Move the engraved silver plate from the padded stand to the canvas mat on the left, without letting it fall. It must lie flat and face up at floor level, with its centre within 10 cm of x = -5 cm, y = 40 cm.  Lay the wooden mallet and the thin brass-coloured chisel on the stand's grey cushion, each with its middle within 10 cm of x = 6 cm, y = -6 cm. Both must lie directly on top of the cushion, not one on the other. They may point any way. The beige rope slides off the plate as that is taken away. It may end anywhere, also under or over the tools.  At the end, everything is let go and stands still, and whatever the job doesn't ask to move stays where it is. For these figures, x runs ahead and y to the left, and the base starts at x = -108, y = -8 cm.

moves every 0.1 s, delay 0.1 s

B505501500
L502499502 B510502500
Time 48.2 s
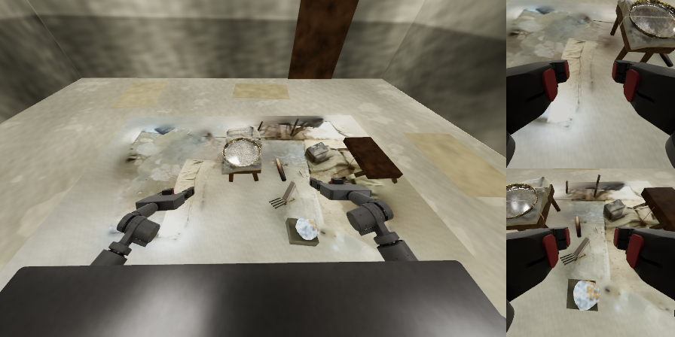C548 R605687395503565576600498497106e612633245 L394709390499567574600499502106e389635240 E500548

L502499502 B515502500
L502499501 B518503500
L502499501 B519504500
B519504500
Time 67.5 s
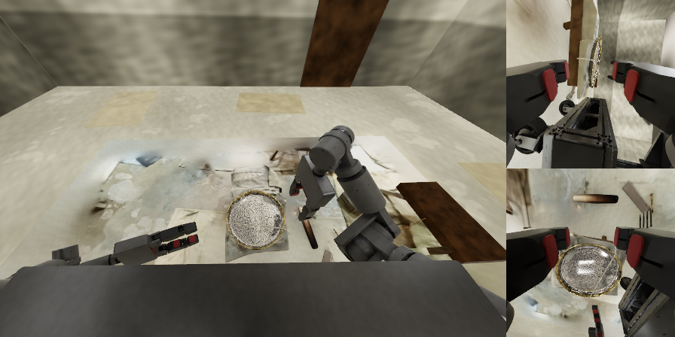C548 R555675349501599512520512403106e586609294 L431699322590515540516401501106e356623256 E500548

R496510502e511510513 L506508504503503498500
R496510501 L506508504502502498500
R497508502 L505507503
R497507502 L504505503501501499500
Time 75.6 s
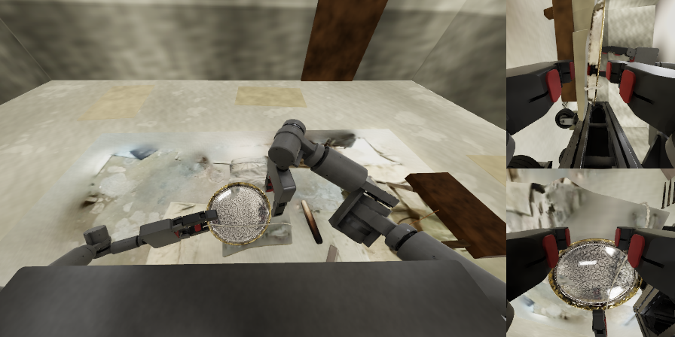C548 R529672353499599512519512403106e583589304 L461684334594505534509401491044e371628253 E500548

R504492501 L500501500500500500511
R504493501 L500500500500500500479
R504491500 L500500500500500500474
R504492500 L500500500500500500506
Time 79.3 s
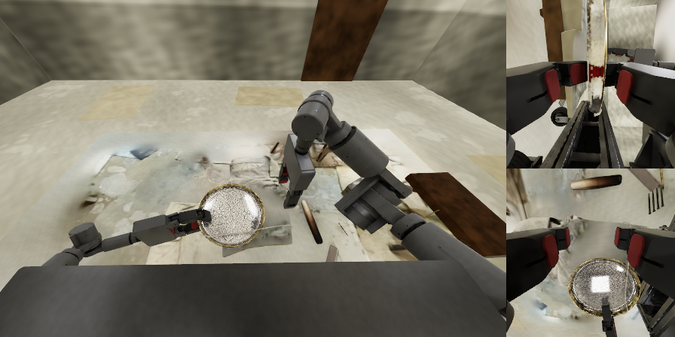C548 R544657355500599510507510401106e589584308 L460674333594507533510401492002e366628240 E500548

R511500501499504500500 L498486501
R512500501499504501500 L498486501
R512500501499504501500 L498486501
R512500501499504500500 L498486501
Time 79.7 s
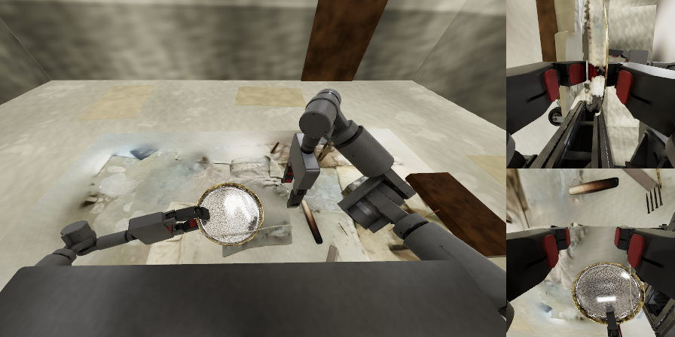C548 R549657356500600509501509400106e592584309 L459668333594507533510401492002e363627237 E500548

R511500501500504500500 L498486501
R510500501500503500500 L499487500
R510500500499503500500 L499487500
R511500500499504500500 L498486501e500500496
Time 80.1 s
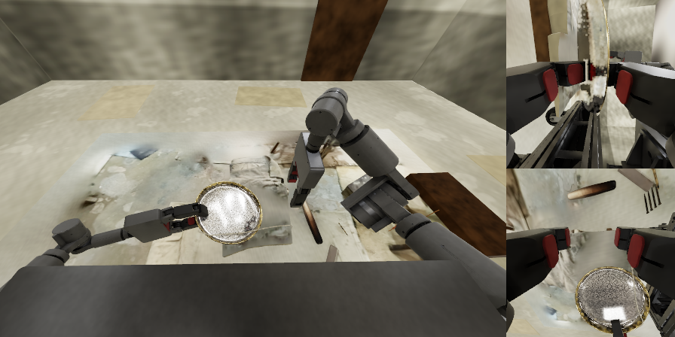C548 R552657356501600509497509400106e594585309 L459663333594507534510401492002e362626235 E500548

R511500501499504500500 L498486501e501501496
R512500501499504500500 L499486500
R512500501500504500500 L499486500
R511500501500504500500e503505499 L498486500
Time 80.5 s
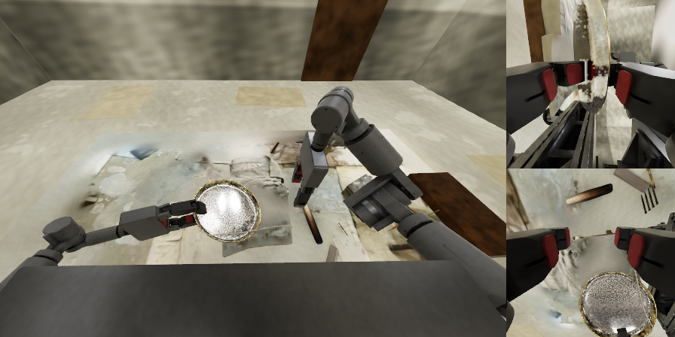C548 R558657356501600508490508401106e597585309 L458657333594507534510401492002e361625232 E500548

R511499501499504500500 L498485500
R510500501499504500500 L498487501
R511500501500504500500 L496488501
R512500500500504500500 L494487500
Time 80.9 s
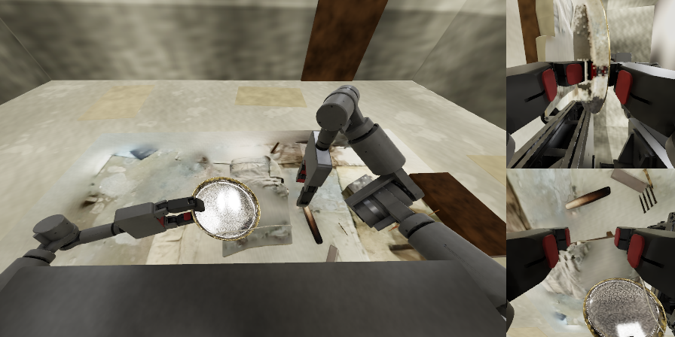C548 R562657357501600507484507402106e598586309 L457651333594507534510401492002e358624231 E500548

R512499501499504500500 L493486499
R512500501499504501500 L493487499501500500499
R512500501500504501500 L494487500
R512500501499504500500 L494487500
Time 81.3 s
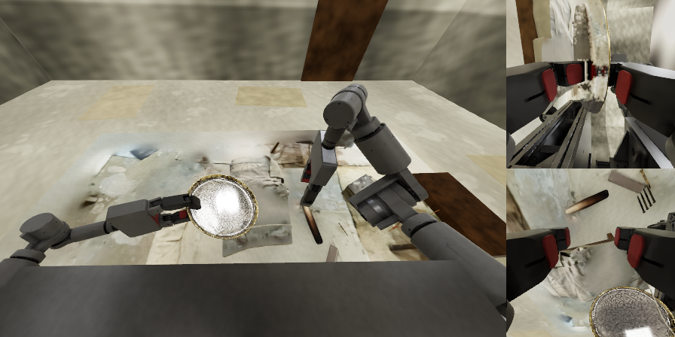C548 R567656357501600506478506403106e601586309 L454646333594507534510401493002e356622229 E500548

R511500501499504500500 L493487500501499500499
R509500501500503500500 L494489500
R509500501500503500500 L492493499501499500499
R510500501499504500500 L488496499500498501499
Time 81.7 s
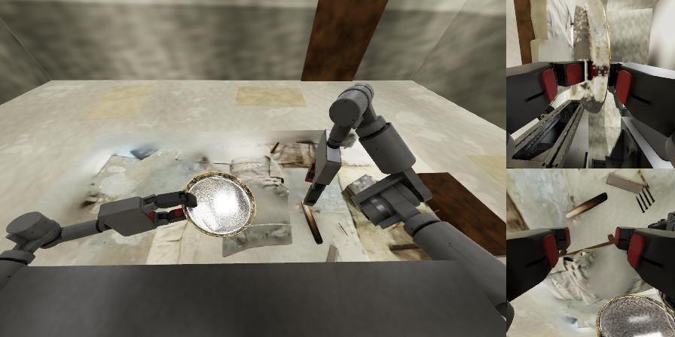C548 R571657358501600505473505404106e604586309 L451642333593507535509401494002e354620227 E500548

R511501501499504500500 L487496499
R511501500499504500500 L487496498500498500499e501500492
R511500500499504500500 L486495499500498500499e502500490
R511501501500504500500 L487495498500498500499
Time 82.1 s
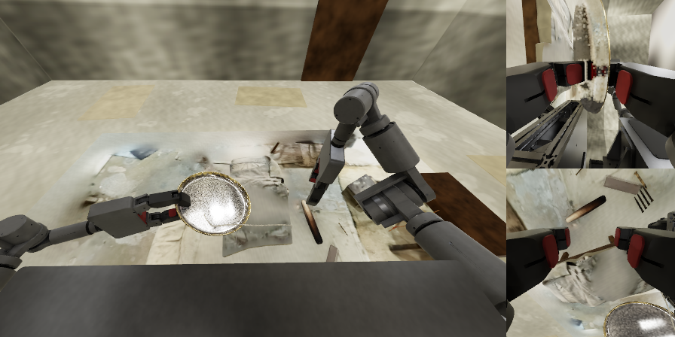C548 R576657358501600503467503405106e606586309 L445640332592508538510401497002e353619224 E500548

R511501501500505500500e501504499 L487496498500498500499
R510501501499504500500e500503499 L489496498
R509502501499503500500 L489497498500498500499
R508502500500504500500 L487498498
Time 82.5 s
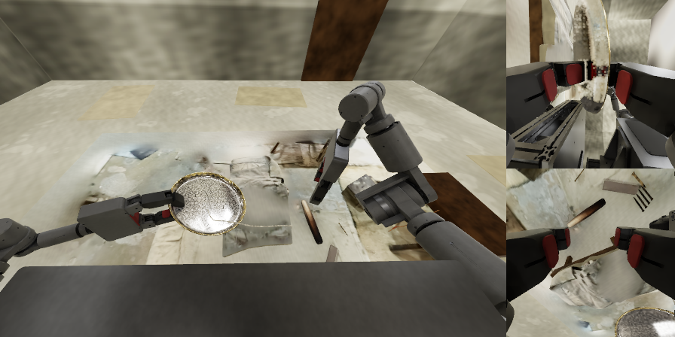C548 R580657358501600503461503408106e607587309 L440639331591508540509400499002e352617221 E500548

R508502500500504500500 L486499498500498500499
R508503501499504501500 L486499498500498500499
R509503501499504501500 L487499498500498500499
R509503501499504500500 L487499498500498501499
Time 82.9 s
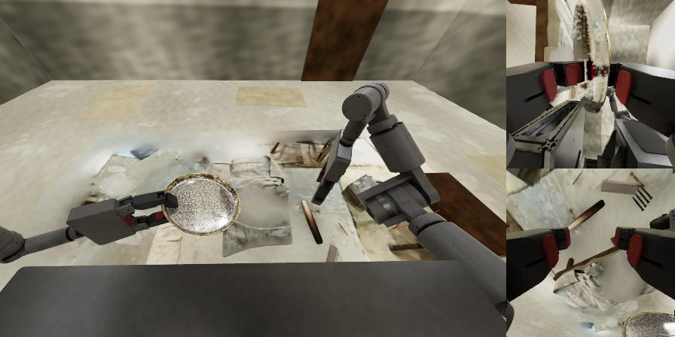C548 R584658359501600502456502410106e609587308 L434639330590509543509400501002e352616218 E500548

R508503501499504500500 L486499498
R508502501500504500500 L488499498501498500499
R508503501500504500500 L488500498501498500499e503501492
R507504501500504500500 L488503496500498500499
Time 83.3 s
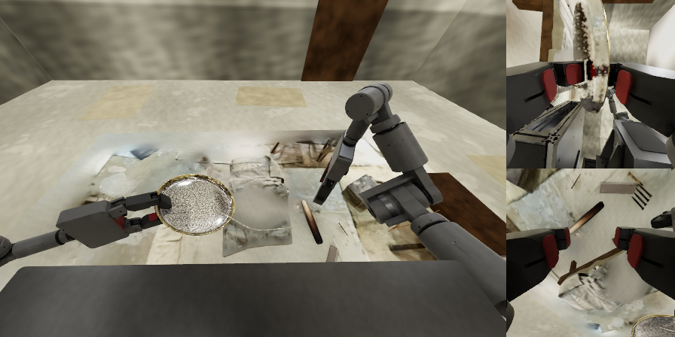C548 R587659359501600501451501413106e610587308 L428639329589509545509400503002e351615216 E500548

R506505501500504500500 L488503496500498500499
R507505501499504500500 L488503496500498501499
R507505501499504501500 L487502496501497501499
R507505501500504501500 L487503496501497500499
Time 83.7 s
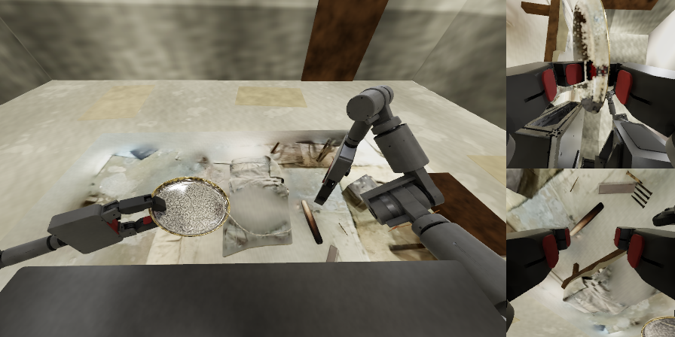C548 R590661360500600500446500416106e612588308 L423641327587511548509401506002e352614213 E500548

R507505501500504500500 L487503496500498500499
R506505500500503500500 L489502497
R505505501501503501500 L491503496501498501499
R505507501501504501500 L490506495501497501499
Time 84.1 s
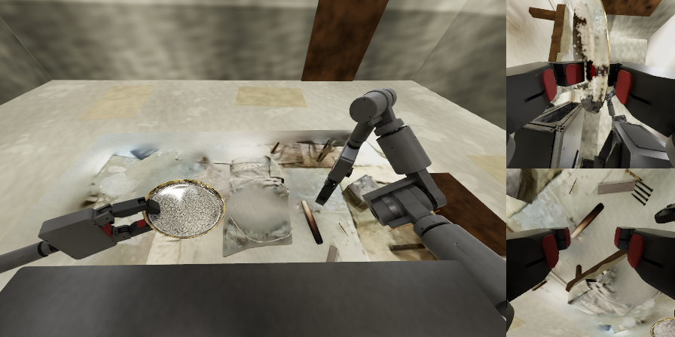C548 R593663360500600501442500419106e614590307 L418642325586511551509401508002e352614210 E500548

R505507501501504500500e499509496 L489507495501496501499
R505507501501504500500e499509496 L489506495502497501499
R505507501501504501500 L490506495502497501499
R504507500501504501500 L490507495501497501499
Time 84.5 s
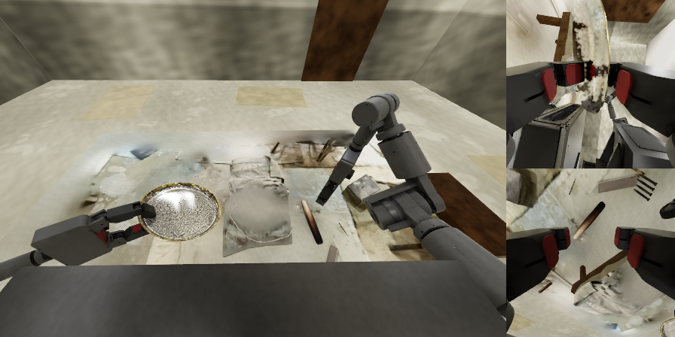C548 R595666361499600502437501422106e615593305 L414646323583512555509401508002e354613206 E500548

R505507500501504501500 L490507495501497501499
R504506501501503501500 L490505496501497501499
R504507501501503500500 L491506495501497501499
R503509501501503500500 L492508494502498501499
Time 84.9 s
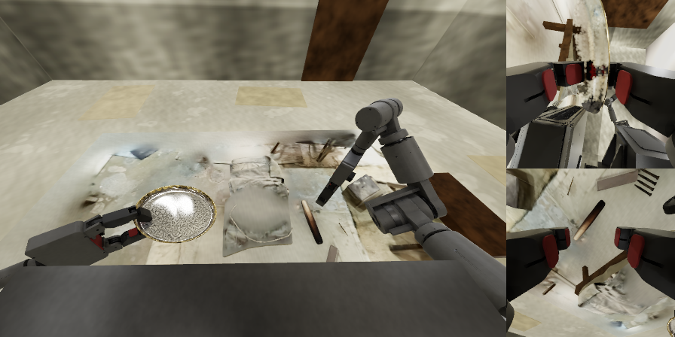C548 R596668361498600504433501426106e616596303 L410648321580513558509401509002e356613203 E500548

R503510501501504501500 L491509494502498501499
R503509501501504501500 L491508495501497501499
R503509500501504501500 L492508495501497501499e510504493
R503509500501504501500 L492508494501497501499e509504494
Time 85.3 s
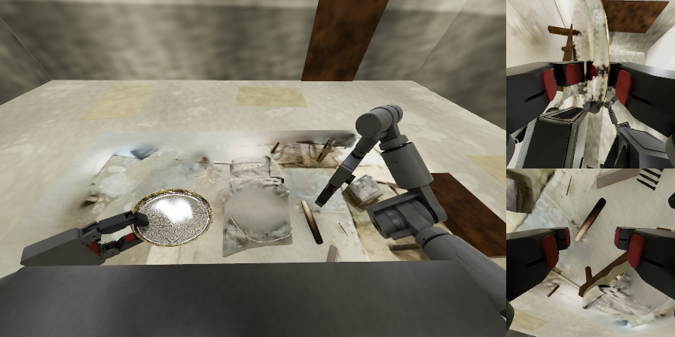C548 R597672361497600506429502430106e618599301 L406653318578513562509401510002e359613200 E500548

R503509501501504500500 L491508494501497502499
R503508501501503500500 L492508495501498502499
R502509501501503501500 L493508495502498501499
R502510500501504501500 L493509495502497501499
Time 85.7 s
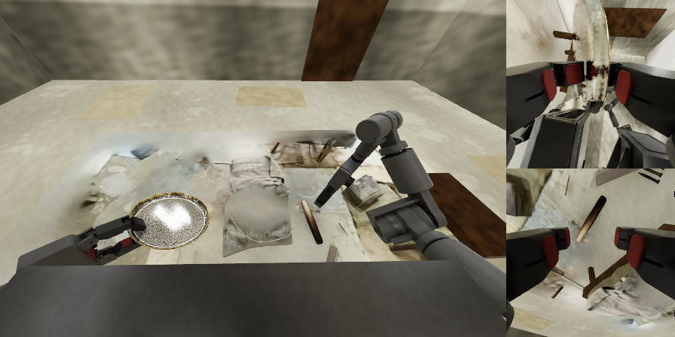C548 R598676362496600507425502434106e619603299 L402657315575514565509401511002e361614198 E500548

R501510500502504501500 L493509495501497501499
R501511501502504500500e496511493 L492509495501497501499
R502511501501504500500e495510494 L492510495501497502499
R502511501501504501500 L493510495501498502499
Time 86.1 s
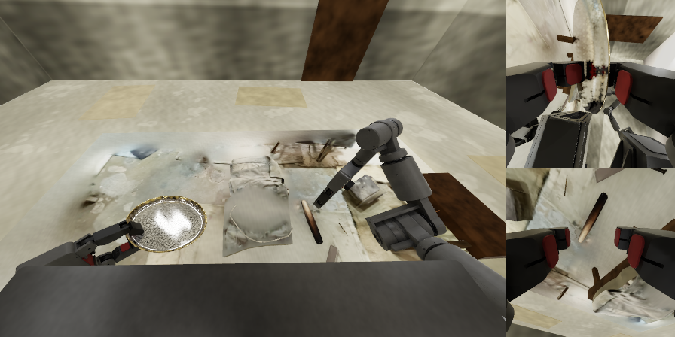C548 R600680362496599510421503439106e619606295 L399661313572515568509401512002e364615196 E500548

R501511501501504501500 L492510495501498501499
R501510500501503501500 L493508496502497501499
R501510500501503501500 L494509497502497502499
R501511501501504500500 L495511497501498502499
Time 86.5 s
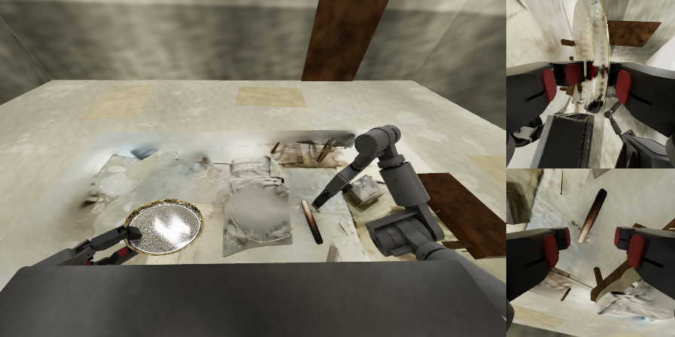C548 R599685362495599511418503443106e619610293 L396665311569515571509401512002e365615195 E500548

R501511501501504500500 L495512497501498501499
R501511501501504501500 L495512497501498501499
R501511500501504501500 L495511497501498502499
R501511500501503501500 L495511497501498502499
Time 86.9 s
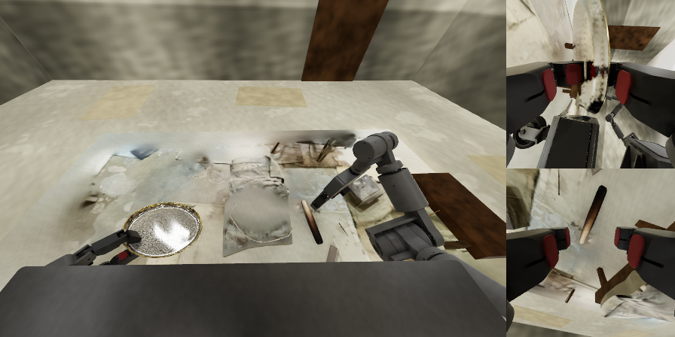C548 R600689363495599513415503448106e619613290 L394670309566516573510401513002e367616195 E500548

R501511501501503501500 L495512497501497501499
R501510501501504500500 L496510497
R501510501501504500500 L497510498501499502499
R502511500501504501500 L498512499
